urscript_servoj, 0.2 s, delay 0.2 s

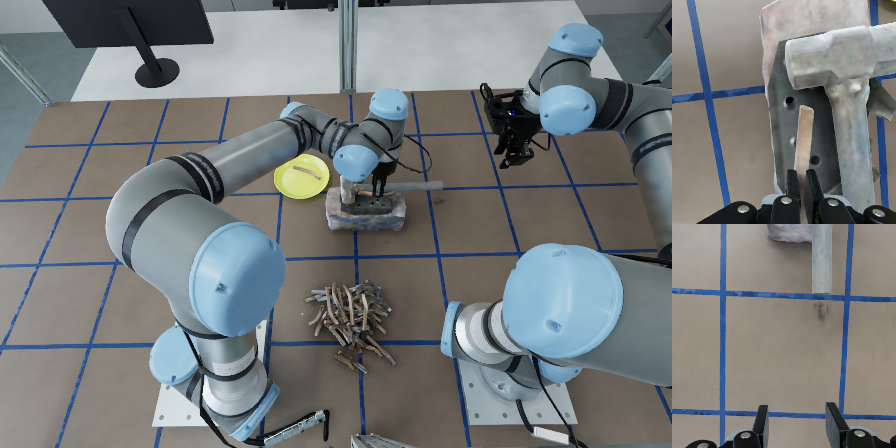R joints 73 -101 107 -97 -87 -110, 438 -351 286, 1 3 -100, 100 6 1, 42. L joints -123 -106 -96 -66 90 -115, 419 -55 177, 0 0 -100, 99 -17 0, 9. Camera -130 40 975, 49 2 -87, -1 -100 -3
servoj([1.2766, -1.7685, 1.8714, -1.6913, -1.5269, -1.9204]) # right
rq_move(134) # right
servoj([-2.1465, -1.8567, -1.6835, -1.1544, 1.5636, -2.0096]) # left
rq_move(230) # left

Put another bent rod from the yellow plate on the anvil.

rq_move(132) # right
servoj([-2.1549, -1.9057, -1.7439, -1.0435, 1.5642, -2.0179]) # left
rq_move(254) # left
